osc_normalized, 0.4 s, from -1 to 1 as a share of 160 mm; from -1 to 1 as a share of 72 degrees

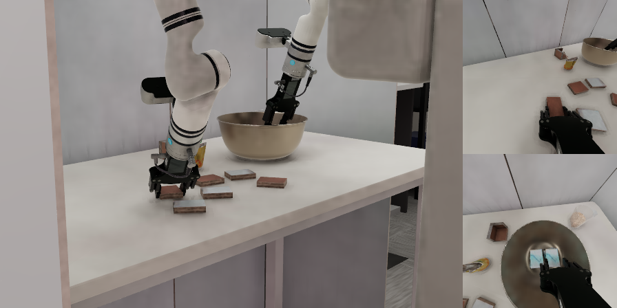R 457 -258 82, 40 -4 -91, -11 -99 0, 46. L 352 171 18, 61 -33 -72, -47 -88 0, 42. Camera -524 913 326, 68 -70 -21, -72 -70 0

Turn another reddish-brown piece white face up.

[0.000, 0.000, 0.000, 0.000, 0.000, 0.000, -0.45, 0.010, -0.008, 0.122, -0.228, 0.084, 0.239, -0.16]
